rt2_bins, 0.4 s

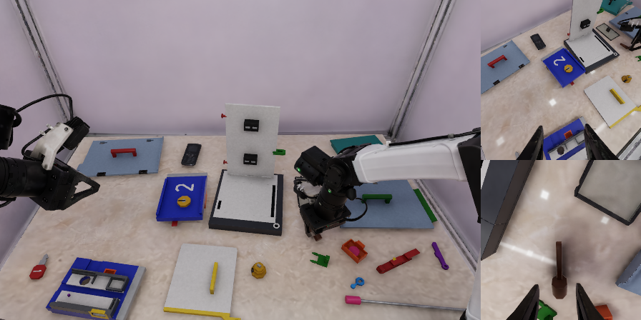R 298 -183 33, 14 6 -99, 39 -92 -1, 39. L 239 294 265, 60 -43 -68, -58 -81 0, 43. Camera -174 19 664, 76 -2 -65, -2 -100 0

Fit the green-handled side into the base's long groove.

0 128 128 127 127 128 128 150 128 128 128 128 128 128 136
